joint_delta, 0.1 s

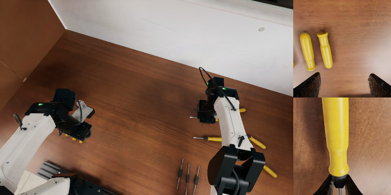R joints 10 143 123 -72 -1 86, 468 -156 35, -3 1 -100, -97 -25 2, 13. L joints 20 80 51 -63 4 22, 201 308 98, 0 -8 -100, -3 -100 8, 55. Camera 164 3 771, 38 15 -91, 36 -93 0

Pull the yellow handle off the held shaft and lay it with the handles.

R523358359550413369487 L397554541498615378501
